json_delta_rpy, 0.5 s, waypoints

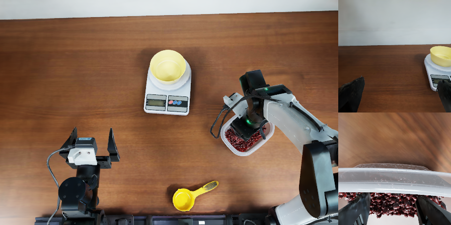R 286 -193 50, 0 0 -100, 63 -77 0, 50. L 244 245 185, 99 1 -13, 1 -100 0, 95. Camera 41 31 905, 34 2 -94, -1 -100 -2

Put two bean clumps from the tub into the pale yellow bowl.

{"right": {"position": {"x": -7.1, "y": -1.6, "z": -5.2}, "rotation": {"roll": -0.4, "pitch": 1.0, "yaw": -1.1}, "grip": 0.48}, "left": {"position": {"x": 0.0, "y": 0.0, "z": 0.1}}}
